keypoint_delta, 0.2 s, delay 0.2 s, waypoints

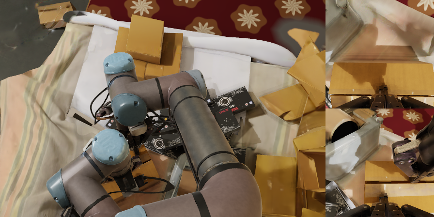R -81 1105 319, 9 88 -46, -91 -12 -39, 0. L -117 1104 248, -2 100 3, -90 0 -44, 0. Camera 1271, 0 92 38, 100 0 0

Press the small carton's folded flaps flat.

R491496514506501504498500500 L496505510500500490508500494
